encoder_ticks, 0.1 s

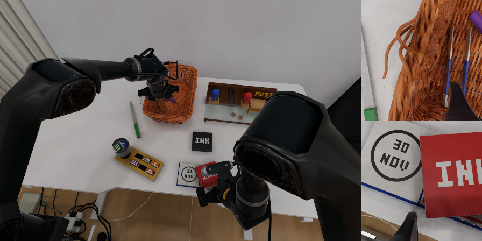R joints 58 128 -18 27 -45 8, 184 -132 47, 45 19 -87, 40 -92 1, 99. L joints -28 139 -103 23 42 -62, 484 98 100, 33 9 -94, 26 -96 0, 33. Camera -1 -35 681, 55 6 -83, 10 -99 0
2703,3507,1842,2354,1532,2143,99,1725,3634,875,2308,2529,1345,33

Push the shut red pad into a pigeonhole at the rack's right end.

2671,3573,1801,2309,1491,2160,100,1725,3634,875,2308,2529,1345,33
